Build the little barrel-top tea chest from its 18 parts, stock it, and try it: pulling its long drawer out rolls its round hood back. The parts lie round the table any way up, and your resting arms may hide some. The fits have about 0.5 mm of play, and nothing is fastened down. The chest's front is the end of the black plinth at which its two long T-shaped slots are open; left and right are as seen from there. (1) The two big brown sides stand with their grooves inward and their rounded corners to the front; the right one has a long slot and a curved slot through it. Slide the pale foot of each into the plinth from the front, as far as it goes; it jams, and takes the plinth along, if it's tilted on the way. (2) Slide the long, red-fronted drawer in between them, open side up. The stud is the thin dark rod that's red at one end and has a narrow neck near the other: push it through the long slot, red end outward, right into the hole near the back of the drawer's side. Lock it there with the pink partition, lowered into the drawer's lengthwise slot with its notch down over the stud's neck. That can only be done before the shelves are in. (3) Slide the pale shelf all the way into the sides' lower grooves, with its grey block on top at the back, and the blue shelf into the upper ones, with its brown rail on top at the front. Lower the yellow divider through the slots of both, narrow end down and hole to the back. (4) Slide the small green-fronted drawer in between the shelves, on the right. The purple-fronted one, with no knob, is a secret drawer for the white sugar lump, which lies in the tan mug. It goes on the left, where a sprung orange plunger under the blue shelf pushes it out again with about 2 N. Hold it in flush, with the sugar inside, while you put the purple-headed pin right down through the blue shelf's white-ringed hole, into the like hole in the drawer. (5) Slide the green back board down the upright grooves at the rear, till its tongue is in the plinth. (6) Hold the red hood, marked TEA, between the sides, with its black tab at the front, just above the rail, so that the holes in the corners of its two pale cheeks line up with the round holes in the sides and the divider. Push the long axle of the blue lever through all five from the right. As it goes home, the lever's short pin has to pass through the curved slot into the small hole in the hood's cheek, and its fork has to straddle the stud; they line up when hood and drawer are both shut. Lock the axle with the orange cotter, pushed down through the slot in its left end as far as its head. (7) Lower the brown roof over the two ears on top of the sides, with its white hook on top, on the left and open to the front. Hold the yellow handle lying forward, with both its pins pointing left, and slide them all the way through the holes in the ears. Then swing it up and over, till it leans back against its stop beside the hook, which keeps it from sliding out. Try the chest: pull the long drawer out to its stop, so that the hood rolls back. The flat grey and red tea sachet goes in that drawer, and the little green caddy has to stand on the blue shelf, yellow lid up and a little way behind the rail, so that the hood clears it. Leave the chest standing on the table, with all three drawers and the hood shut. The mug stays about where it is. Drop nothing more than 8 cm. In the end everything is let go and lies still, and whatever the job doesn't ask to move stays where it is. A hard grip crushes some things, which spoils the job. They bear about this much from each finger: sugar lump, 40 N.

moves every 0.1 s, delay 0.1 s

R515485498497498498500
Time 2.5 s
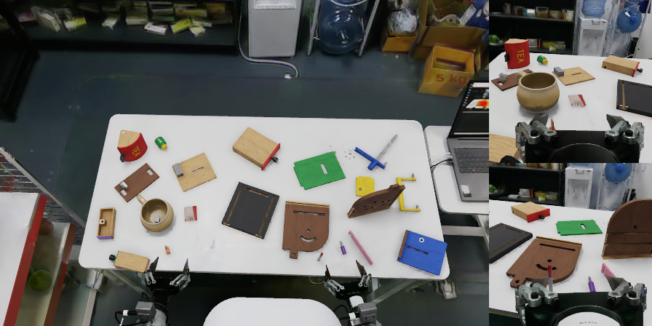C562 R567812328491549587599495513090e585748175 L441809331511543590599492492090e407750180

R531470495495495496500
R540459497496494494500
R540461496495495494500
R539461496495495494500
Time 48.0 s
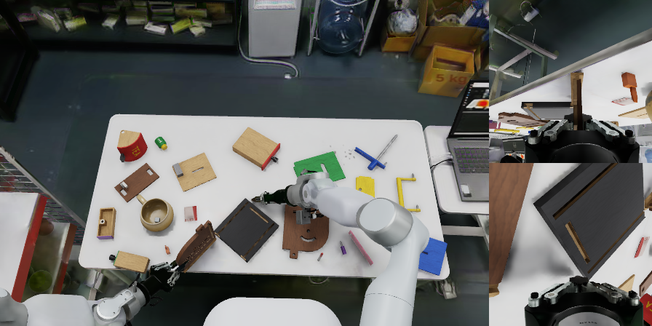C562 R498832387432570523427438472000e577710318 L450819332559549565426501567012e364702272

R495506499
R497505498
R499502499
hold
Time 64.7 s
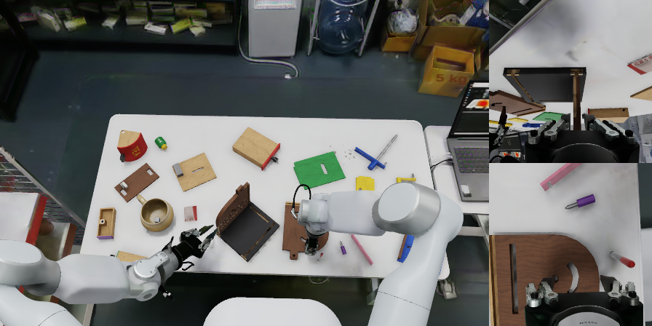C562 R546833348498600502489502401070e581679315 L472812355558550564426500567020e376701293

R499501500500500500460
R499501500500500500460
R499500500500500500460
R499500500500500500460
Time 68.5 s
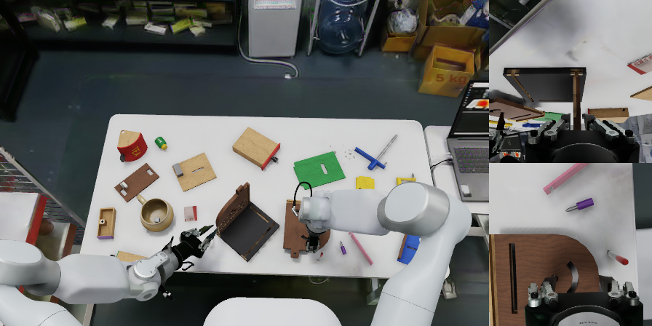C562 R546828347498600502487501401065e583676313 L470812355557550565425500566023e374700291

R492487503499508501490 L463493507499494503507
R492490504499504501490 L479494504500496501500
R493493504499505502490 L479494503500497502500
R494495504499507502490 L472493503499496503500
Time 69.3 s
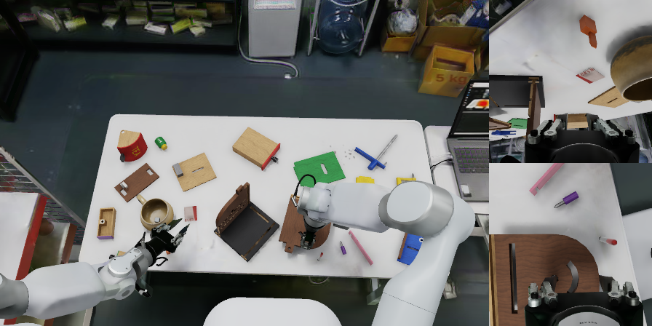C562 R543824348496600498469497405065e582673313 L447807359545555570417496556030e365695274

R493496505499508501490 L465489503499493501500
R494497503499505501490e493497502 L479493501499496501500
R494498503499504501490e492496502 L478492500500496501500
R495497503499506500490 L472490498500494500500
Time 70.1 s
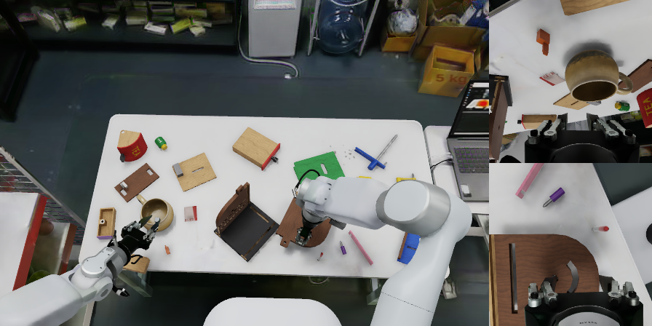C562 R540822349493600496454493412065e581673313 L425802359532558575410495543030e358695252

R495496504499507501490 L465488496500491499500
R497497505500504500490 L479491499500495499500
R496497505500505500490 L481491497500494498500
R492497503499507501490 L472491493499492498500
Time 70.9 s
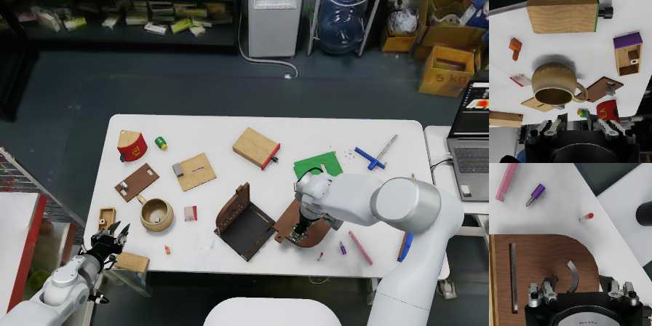C562 R537821350490599494439489422065e577672314 L403797353519560578403500523030e359704223

R494497505499507501490 L476499483498489495500e511513465
R492497503498509502490e494498501 L484504482499489492500e511512470
R490497503498511502490e493497501 L490507480499487488500
R493496505499511501490 L501517476497488486500
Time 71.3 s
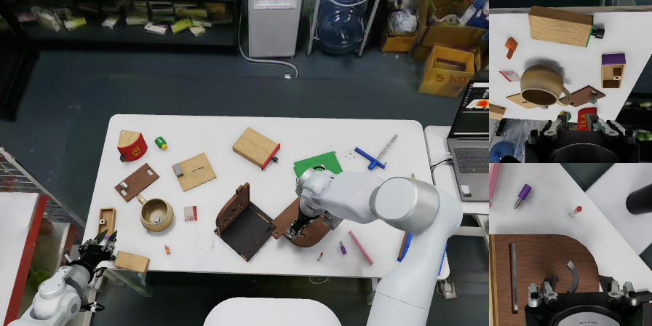C562 R534820351486599492428485433065e577672315 L394799345512560579401514504030e363709211

R492495506498512501490 L512519479498489486500
R491495505498511501490 L522521484498491486500
R491496505499510502490 L530521488498494486500
R493497502499507502490e493496501 L527516492499496489500
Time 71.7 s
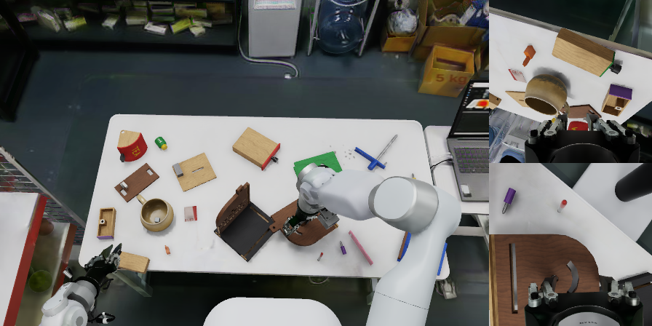C562 R532819353484598492418482446065e576672315 L400807338513560579406534490030e365712207

R494498502499507501490e491496501 L528515495499497490500
R495497503499507500490 L532515497499497489500
R495496504499507501490 L535516498499498489500
R495497503499505501490 L522510499499499494500
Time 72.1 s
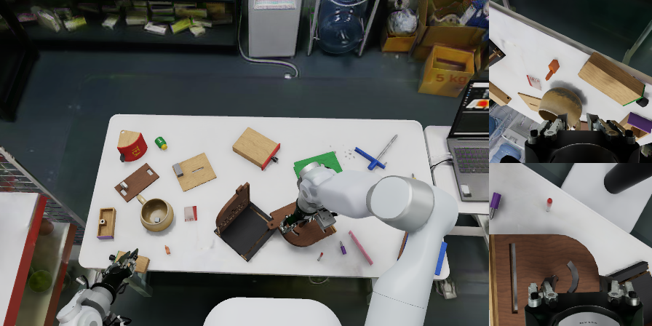C562 R531819353481598492413480455065e575671315 L413813336519559578413547485030e365717209

R494497503499505501490 L522508500500500494500
R493497503499507501490 L530509502500499492500
R493497502499507501490 L536512501499499490500
R494498501499504501490 L523506501500500493500
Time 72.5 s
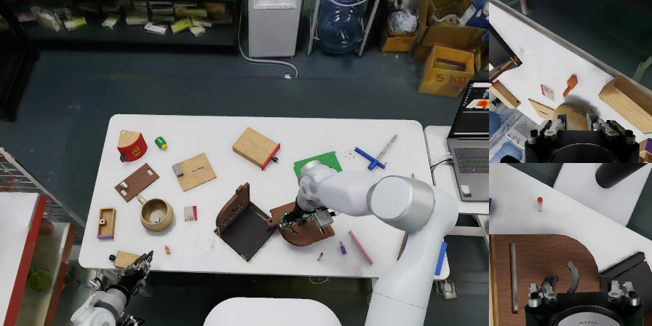C562 R529818354480598492410479462065e575671315 L422816336523558578418555484030e366723210

R494497502499505501490 L523505502500500494500
R493497502498507501490 L530507503500500493500
R492497502498508502490 L537508502500500491500
R494498502500505501490 L523505502500500494500
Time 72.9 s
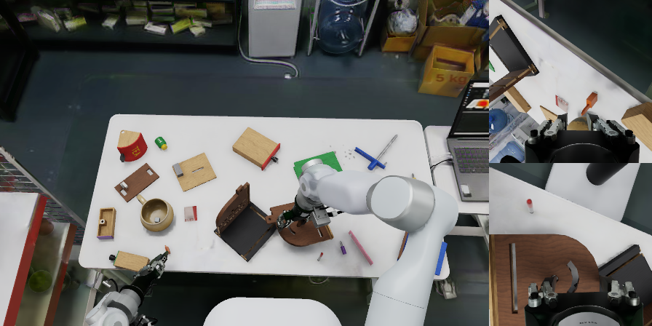C562 R528817355478597492407477471065e575671315 L433819336529556578424563483030e369732210

R494498502500504501490e497498500 L524504503500501495500
R492497501498506502490 L531504504500501494500
R494496503498508501490 L537505503500502492500
R497497503499505500490 L523503502500501494500e506513504
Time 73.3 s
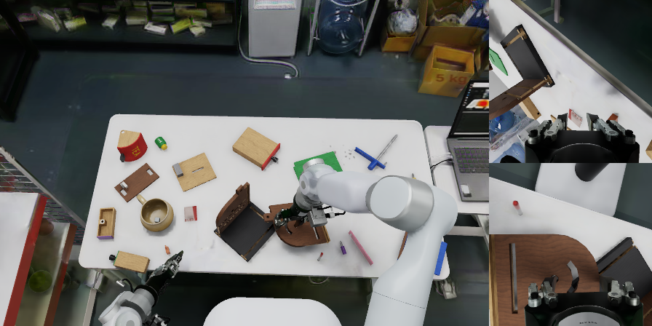C562 R526817355476597492405475480065e574671315 L445821337535553577430569484030e374740210

R496498502500504501490 L522502502500501495500
R494497503499507501490 L531502503500502494500
R494496502498508501490 L538502503500502492500
R495497502499504501490 L524501502500501495500
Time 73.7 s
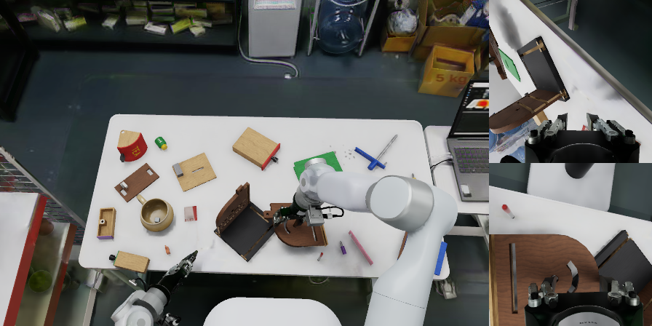C562 R525816356474596493404473491065e575672315 L458822337542550576437576485030e378748212

R495497502500504501490e506502499 L524500502500502496500
R493496503499507501490e507503499 L531500503501503494500
R491496501498508502490 L537500503501503493500
R492498500499504501490 L523501501500501496500
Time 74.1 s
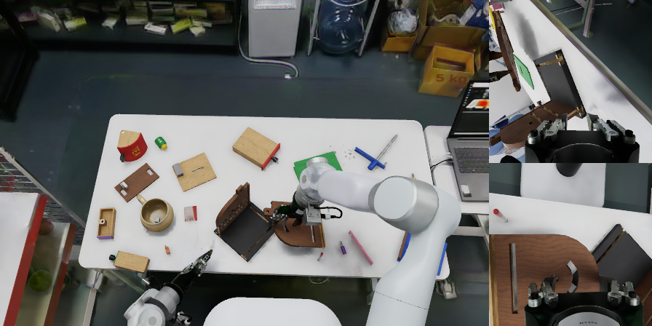C562 R524816357473596494404473498065e576672315 L468822338547546575442580487030e383754213

R494498501499505501490 L524498501500502496500
R492497501498507502490 L531498501500503494500
R492497501499507502490 L537497501500504493500
R494498502500504501490e508504499 L523499501500502496500
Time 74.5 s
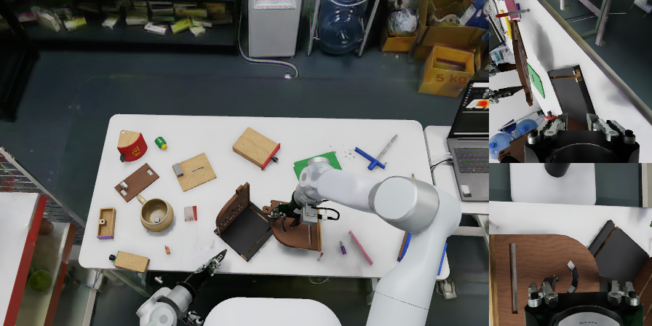C562 R522815357471596495404471507065e577672315 L480821338553543573448584489030e388759214

R494498500499504501490e508505499 L523498501501502496500
R491497501498507502490 L531497500501503495500
R491497501498508502490 L538496499500504494500
R494498501499505501490 L524497500500503496500
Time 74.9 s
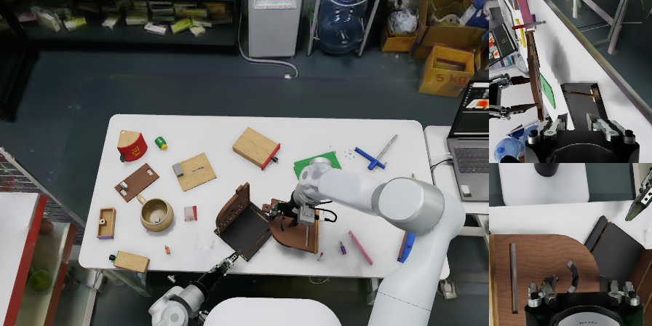C562 R521815358469595496406471516065e579673314 L491820337559539571453588491030e393764216

R494498501499505501490 L523496499501503496500
R492498501498506501490e507506499 L530495498501504495500
R492498501498506502490e508507499 L536494497500505494500
R492498501499505502490 L523496499500503496500
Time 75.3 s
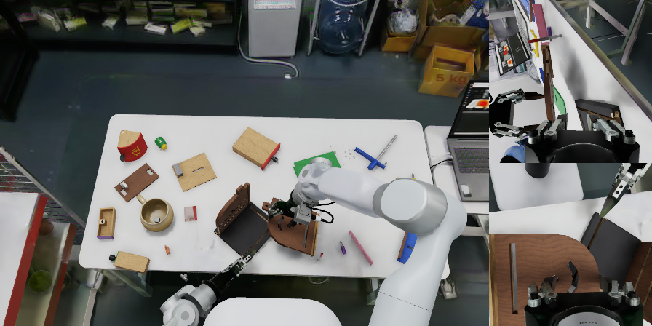C562 R520815358469595497408470525065e580674314 L503819336565534568459591494030e397768218

R494500501500504501490 L518497498501503497500
R493502500499504501490 L518497497501503498500
R493502499499504501490 L518497498500502498500
R495502500499503501490 L515497498500502498500
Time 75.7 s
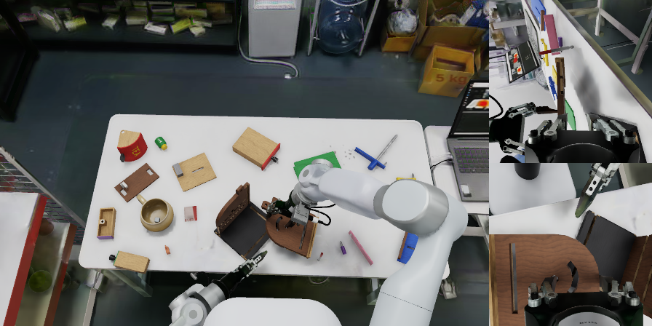C562 R518815359468595498410470531065e581676314 L511817335569531565463593496030e400771220

R494501500e505506500 L511498498
R495501500499501501490e505506500 L509499499500502499500
R495499501500502501490 L508498499
R495499501 L507498500500501499500
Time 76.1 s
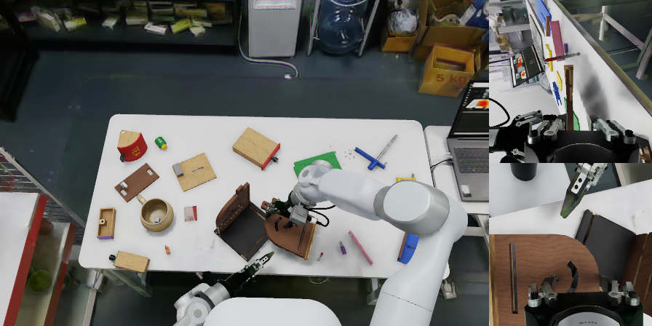C562 R518817359467594498411470535065e582677314 L516816335571529564465593497030e403772221

R495499499500502501490 L508498499500501498500
R495500500 L508499499
R495500499 L505500499
R496499500 L502500499
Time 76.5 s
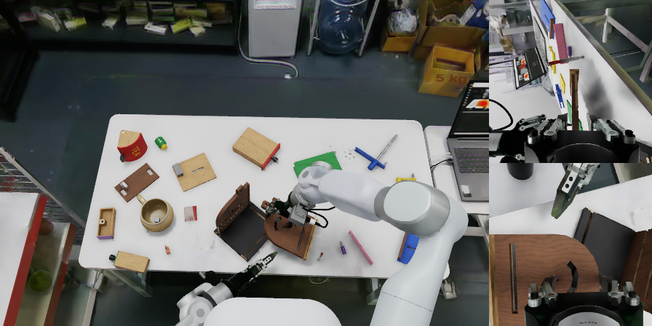C562 R518817359467594499412470536065e582678314 L518816334573528563466594497030e404773222

R496498500
R496498500
R496498500
R496498500
R497498500
R498499500
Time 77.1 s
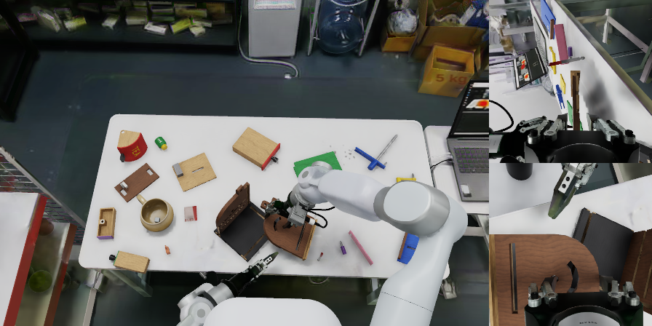C562 R517817359466594499412469536065e582678314 L519816334573528563466594497030e404773222

hold
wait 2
L510504509
L519507517
L517504514
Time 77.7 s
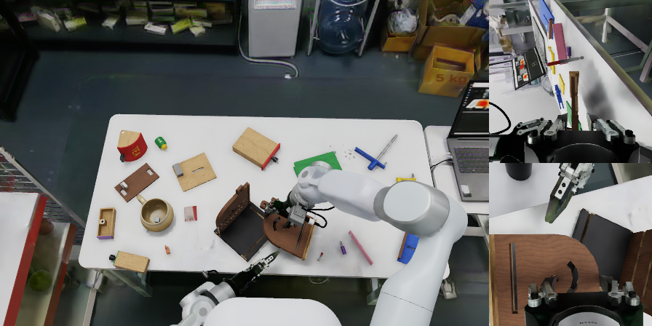C562 R517817359466594499412469536065e582678314 L522817337572528563466594497030e407775224

L513504511
L512506511
L513504511
L510504509
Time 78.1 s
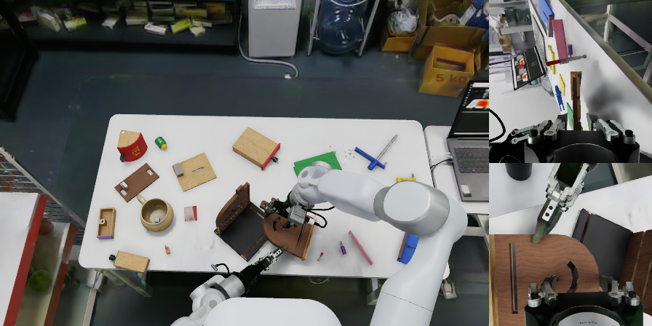C562 R517817359466594499412469536065e582678314 L527819341572528563466594497030e412778228

L508503506
L507502505
L506502505
L505501504
